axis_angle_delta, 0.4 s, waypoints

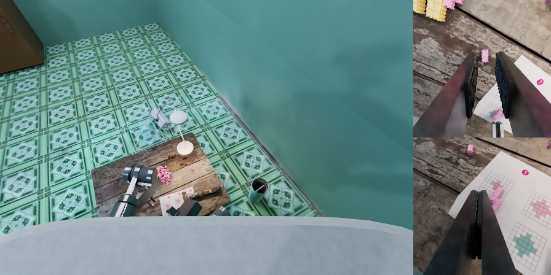R 329 184 32, 39 58 -71, 82 -57 -1, 0. L 375 276 45, 1 0 -100, 82 -58 1, 15. Base. Camera 63 3 984, 60 1 -80, 0 -100 -1

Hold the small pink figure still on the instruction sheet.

right position: 0.0 0.0 -0.2; rotation: -0.38 -0.43 -0.82 0.3; gripper: 0.1
left position: 0.6 0.0 -0.3; rotation: 0.00 0.25 0.97 1.3; gripper: 1.5
base: 0.0 0.0 0.0
